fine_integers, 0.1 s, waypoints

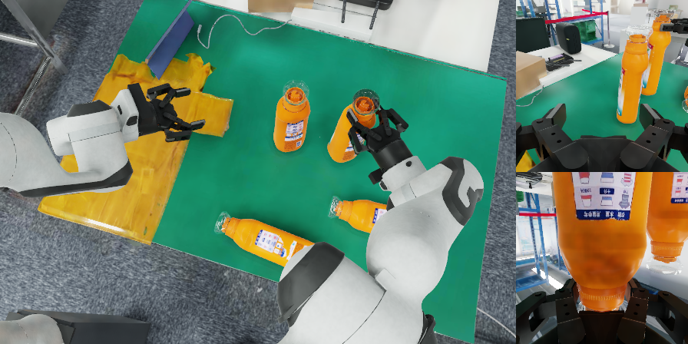R 685 -398 286, 77 64 0, -64 77 -1, 50. L 620 -5 252, 58 -74 -34, -79 -62 -1, 85. Camera 169 -266 1223, 32 7 -95, 23 -97 0
68542,-39773,28633,-5504,14953,5429,5047,61953,-468,25228,20050,-9813,14091,8480

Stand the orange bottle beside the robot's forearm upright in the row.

68542,-39762,25831,-5480,14975,5354,1089,62024,-520,25195,19953,-9850,14006,8466
